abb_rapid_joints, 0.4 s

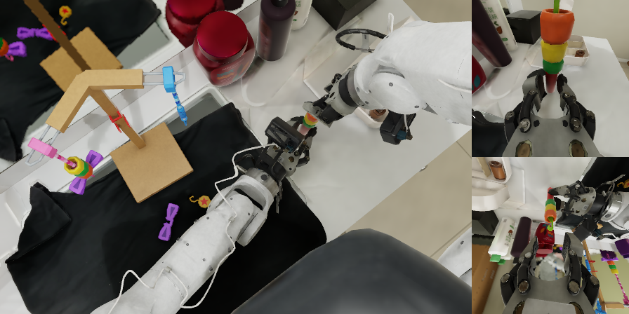R joints -96 82 74 -133 -124 15 -9, 330 -293 211, 28 13 -95, -35 94 3, 49. L joints 34 -93 13 -63 34 4 16, 332 -285 62, 26 -95 -18, -96 -27 3, 21. Camera 211 -7 980, 17 -13 -98, -61 -79 0
T_ROB_R: MoveAbsJ [-95.8,82.5,73.8,-133.3,-123.8,15.2,-8.9], vmax, fine, tool0;
T_ROB_R: g_MoveTo 49.0;
T_ROB_L: MoveAbsJ [33.6,-93.5,13.1,-63.4,33.6,4.2,15.9], vmax, fine, tool0;
T_ROB_L: g_MoveTo 21.1;

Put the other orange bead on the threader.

T_ROB_R: MoveAbsJ [-93.7,83.1,73.8,-133.2,-123.1,16.0,-10.4], vmax, fine, tool0;
T_ROB_R: g_MoveTo 49.8;
T_ROB_L: g_MoveTo 0.0;
